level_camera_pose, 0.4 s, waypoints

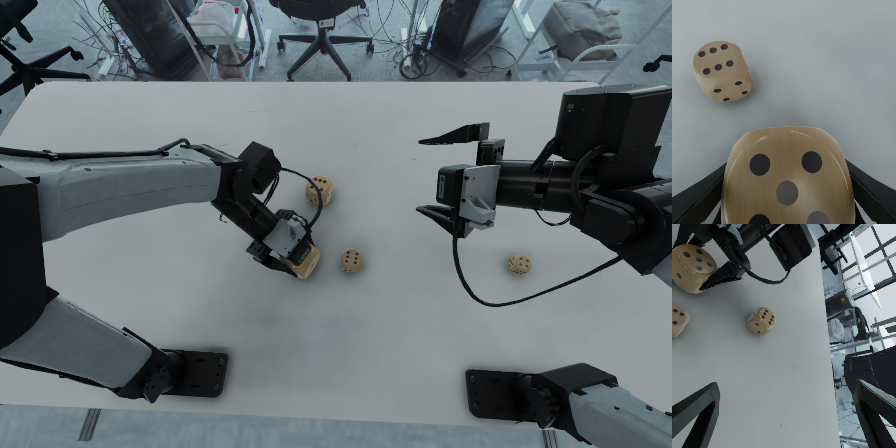R 125 346 224, -78 48 41, -4 -69 72, 97. L -83 516 152, 57 73 -37, -54 -1 -84, 61. Camera 551, -3 92 40, 100 3 0
R531587306422548541496431572097 L479629288557573463446499416061

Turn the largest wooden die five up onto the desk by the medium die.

R531586306422548541496431572098 L479629288557573463446499416026
